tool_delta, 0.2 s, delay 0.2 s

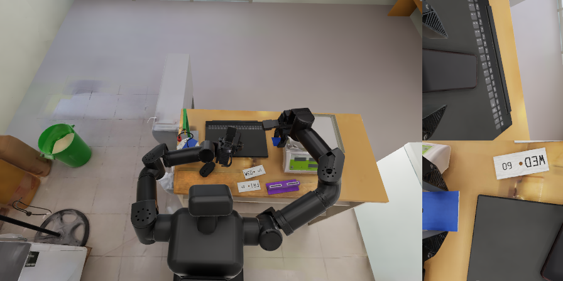R 372 1129 608, -1 100 -1, -10 1 99, 55. L 119 1174 638, 22 70 68, 95 0 -30, 91. Camera 1255, 0 88 48, 100 0 0

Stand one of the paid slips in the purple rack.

R507500498500501500489 L500500500500500500499
